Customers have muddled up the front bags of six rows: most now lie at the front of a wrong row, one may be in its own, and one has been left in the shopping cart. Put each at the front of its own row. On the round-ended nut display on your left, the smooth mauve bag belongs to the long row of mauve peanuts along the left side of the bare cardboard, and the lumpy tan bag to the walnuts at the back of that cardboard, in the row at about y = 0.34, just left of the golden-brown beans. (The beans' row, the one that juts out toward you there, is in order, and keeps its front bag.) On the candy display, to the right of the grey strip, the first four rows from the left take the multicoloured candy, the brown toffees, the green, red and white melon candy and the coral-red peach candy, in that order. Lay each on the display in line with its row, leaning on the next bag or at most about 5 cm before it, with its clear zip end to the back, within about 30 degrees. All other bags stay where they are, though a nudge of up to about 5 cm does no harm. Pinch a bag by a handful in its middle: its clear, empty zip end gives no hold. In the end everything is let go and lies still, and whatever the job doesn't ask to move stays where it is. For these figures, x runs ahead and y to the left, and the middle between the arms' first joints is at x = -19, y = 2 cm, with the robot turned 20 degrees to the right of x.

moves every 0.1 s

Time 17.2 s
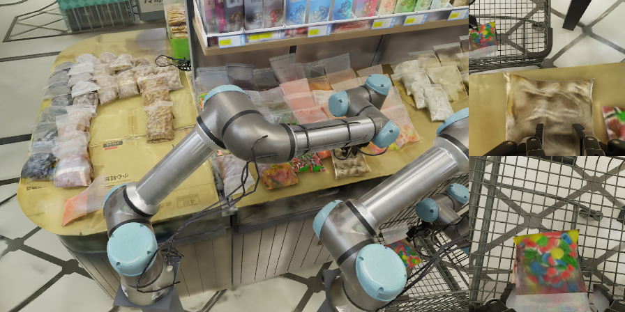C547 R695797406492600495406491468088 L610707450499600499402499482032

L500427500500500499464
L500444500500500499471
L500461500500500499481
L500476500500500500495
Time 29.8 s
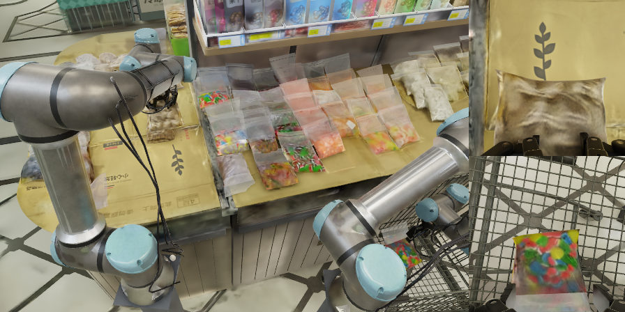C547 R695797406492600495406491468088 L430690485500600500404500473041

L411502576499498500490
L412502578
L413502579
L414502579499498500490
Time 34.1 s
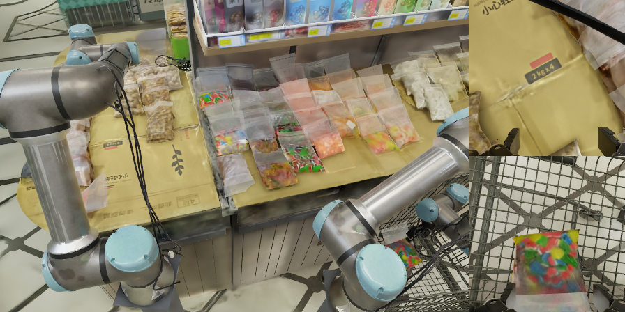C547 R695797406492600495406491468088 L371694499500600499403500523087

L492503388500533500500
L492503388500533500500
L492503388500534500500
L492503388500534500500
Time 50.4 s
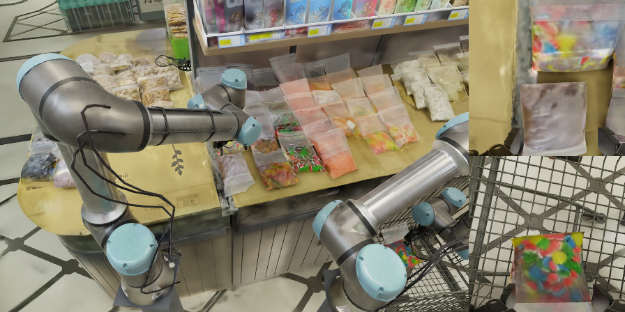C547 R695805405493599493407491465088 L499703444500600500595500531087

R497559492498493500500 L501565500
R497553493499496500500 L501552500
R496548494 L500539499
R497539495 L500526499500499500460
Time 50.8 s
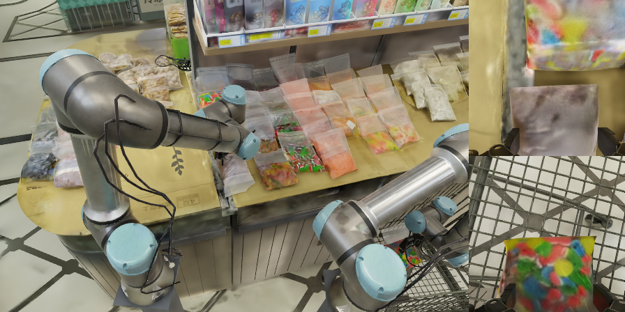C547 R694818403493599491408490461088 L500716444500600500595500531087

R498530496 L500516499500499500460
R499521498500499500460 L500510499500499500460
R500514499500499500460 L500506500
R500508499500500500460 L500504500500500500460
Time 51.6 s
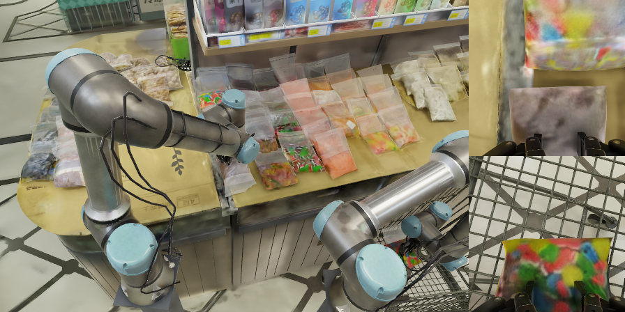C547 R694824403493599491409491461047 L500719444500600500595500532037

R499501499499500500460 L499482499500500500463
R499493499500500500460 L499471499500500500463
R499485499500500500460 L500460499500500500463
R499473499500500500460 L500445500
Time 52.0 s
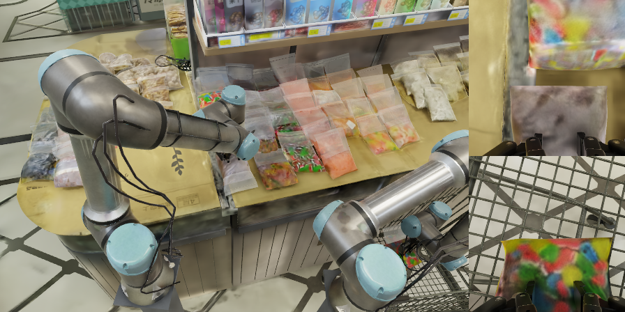C547 R693823402493599491409490461047 L499714443500600500595500532036

R500462500 L500433500
R501446501 L500429500
R501434501 L500429500
R501430501 L500446500
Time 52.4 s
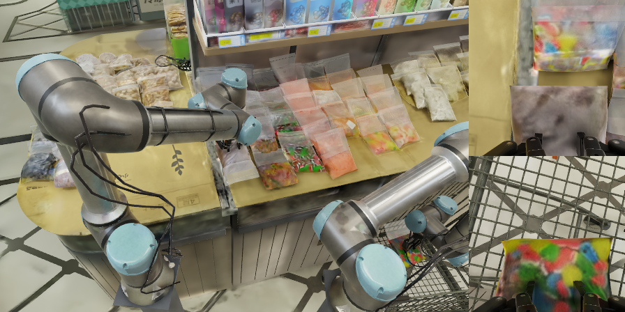C547 R694812402493599491409490461046 L499699443500600500595500532036

R501430501 L500463500
R500447500 L500478500
R500464500 L500488500
R500479500 L500494500
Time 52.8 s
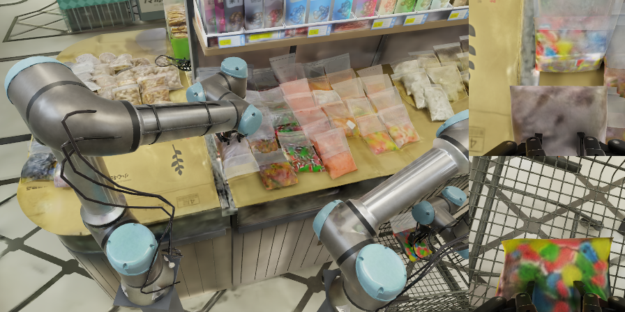C547 R694799402493599491409490461046 L499691443500600500595500532036

R500488500
R501493501
R501496501 L500503500
L500504500
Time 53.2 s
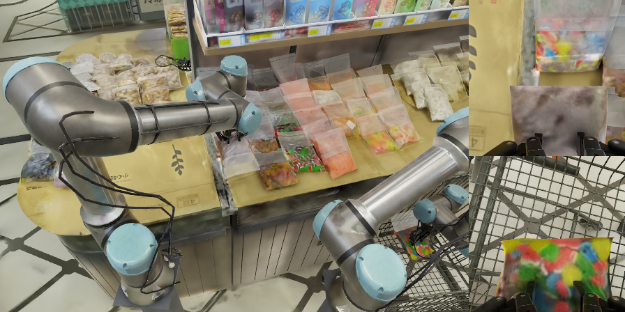C547 R694796402494599491409490461046 L499690443500600500595500532036

L500504500
L500504500
L500503500
hold
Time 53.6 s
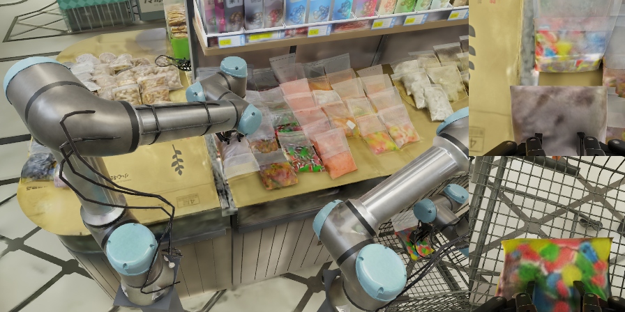C547 R694796402494599491409491461046 L499691443500600500595500532036

hold
hold
R499502500
hold
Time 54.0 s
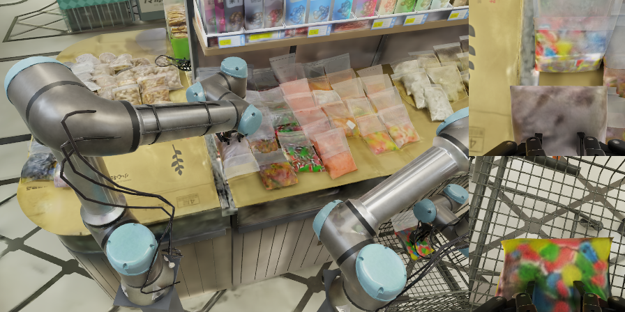C547 R694797402494599491409491461046 L499692443500600500595500532036

hold
hold
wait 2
R498485499 L486499496500508500490
R496470499 L471499492500516500490
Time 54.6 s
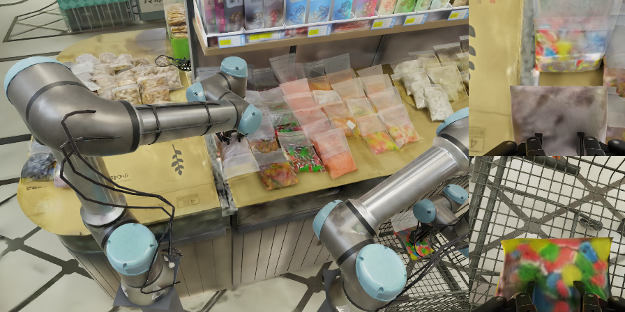C547 R694796402493599491409490461046 L498691443500600500595500530036

R493444498 L444499485500531500490
R490421497 L422500479500543500490
R488405496 L405500474500552500490
R486394496 L395501471500557500490
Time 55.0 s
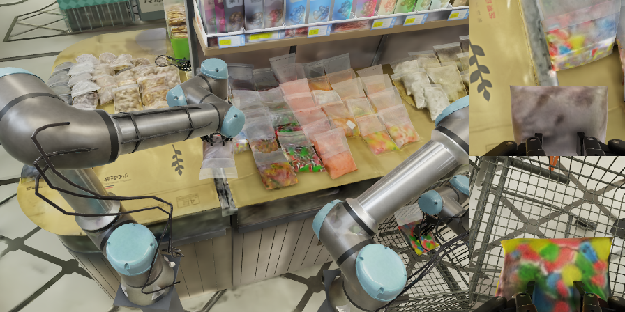C547 R692780402493599491409490461046 L482691439500600500600500499036

R485389496 L390501469500560500490
R484386496500501499490 L388501468500562500490
R483385495 L387501467500563500490
R482385495 L386501467500563500490
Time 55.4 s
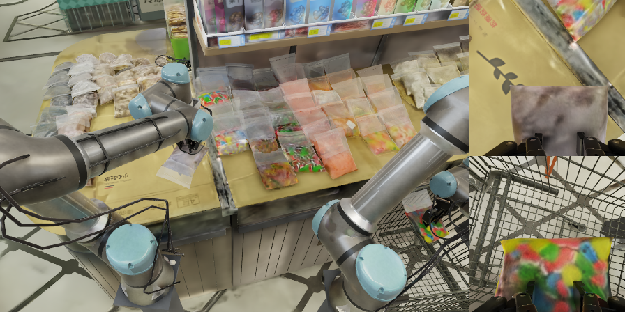C547 R688753401494599491408491461046 L456691433500600500587500451036

R478386496501501499490 L385501466500563500490
R474387497 L384501466500564500490
R465390500501502499490 L382501465500565500490
R457393502 L379501464500567500490
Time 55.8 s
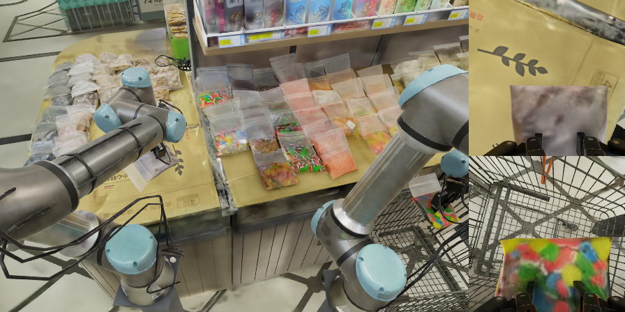C547 R682727401494599492408491462046 L431691426500600500555500417036

R445400507 L376501463500569500490
R434407510501502498490 L372501462500571500490
R422420514 L368501460500573500490
R412430517 L363501458500576500490
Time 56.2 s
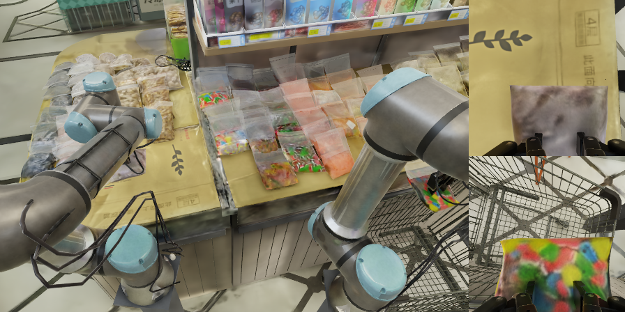C547 R668704403495600492407493463046 L409691420500600500515500401036

R403446520 L359502457500579500490
R397458522501501499490 L354503457500583500490
R393472524 L357516457500587500490
R390482525501502499490 L361529458500592500490
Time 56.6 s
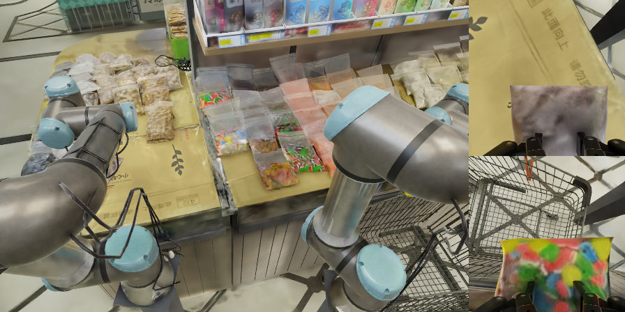C547 R644693409496600493407494464046 L387691415500600500472500404036

R389490526 L377552461500595500490
R388494527 L393573465500597500490
R388497527500501499490 L413581470500587500490
R388498527500501499490 L432587475500577500490
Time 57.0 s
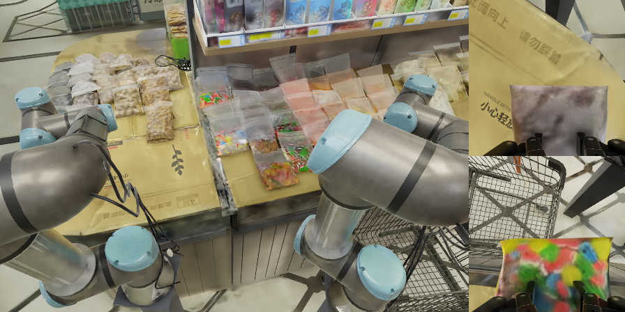C547 R618691416497600493406495465046 L368698410500600500430500429036

R388499527501501499490 L449586478500562500490
R388499527 L464580482500546500490
R388499528501502499490 L478561487500531500490
R388499528 L488539491500517500490
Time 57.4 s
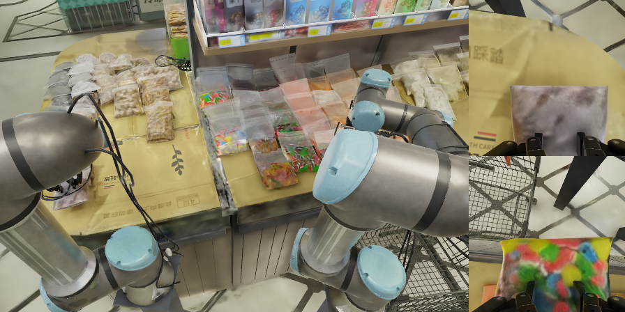C547 R591691423497600494406495466046 L358716407500600500407500464036

R388499528 L495522495500508500490
R387499528501501499490 L498511497500504500490
R387499529 L499506498
R387500529501501498490 L500504499
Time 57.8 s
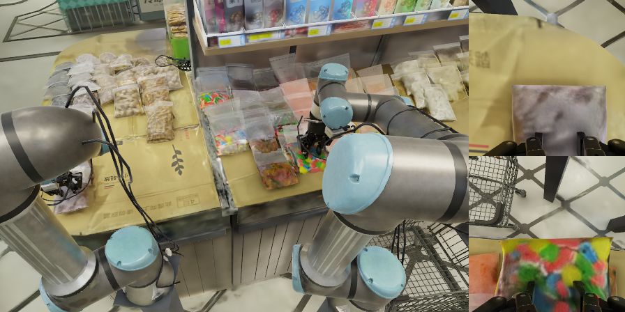C547 R564691431498600494406496467046 L357720406500600500405500468036

R387500529 L500502499
R387500529
R387500528501502499490
R388500528
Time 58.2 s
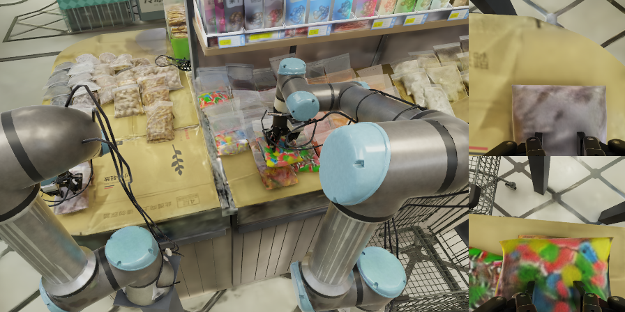C547 R538691438499600495405498468046 L357720406500600500405500469036

R391512527
R394524526501502499490
R414547521
R433566517
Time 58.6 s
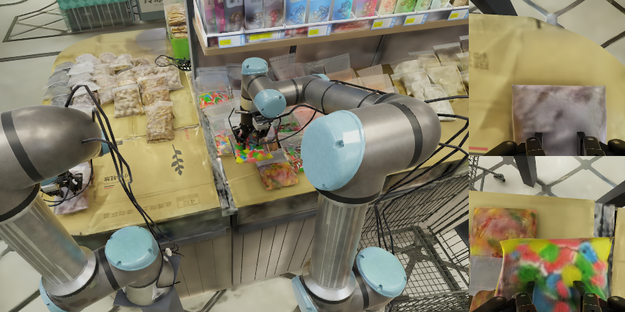C547 R513696444500600495405498469046 L357720405500600500405500469036

R457569511
R475565506
R487556503
R494549500
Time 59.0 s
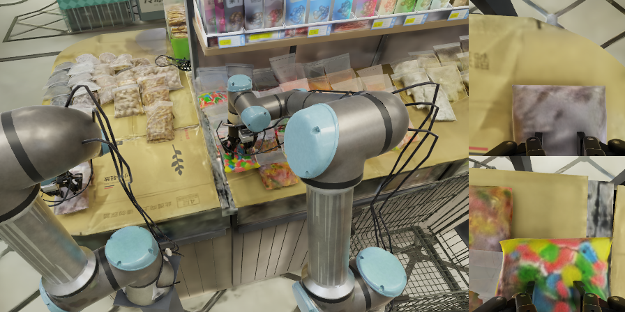C547 R505712447500600496405499470046 L357720405500600500405500469036

R498534500
R500522500
R500513500
R501506500
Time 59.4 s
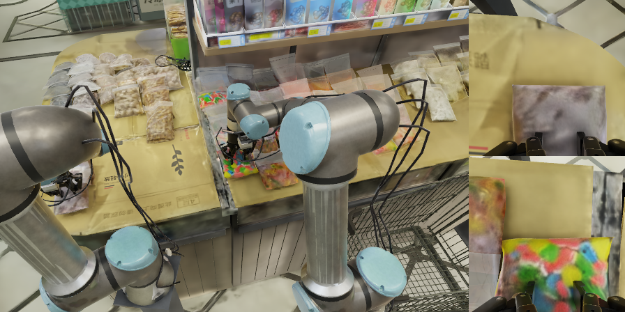C547 R504718447500600496405499470046 L357720406500600500405500469036

R501503500
hold
hold
hold
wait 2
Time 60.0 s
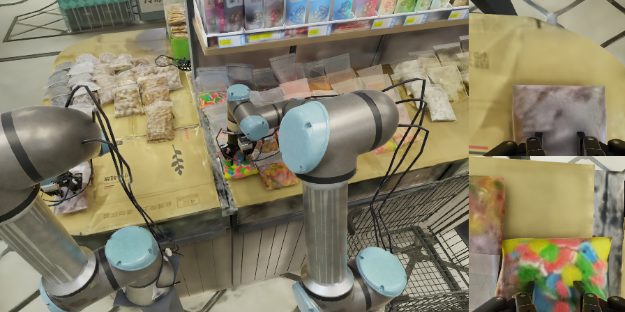C547 R505719447500600496405499470046 L357720406500600500405500469036

R500498500500500499540 L500499499500500500540
R500497500500500499540 L500498499500500500540
R499488500500500500540 L500489499500500500540
R499479501500500500540 L500480499500500500540
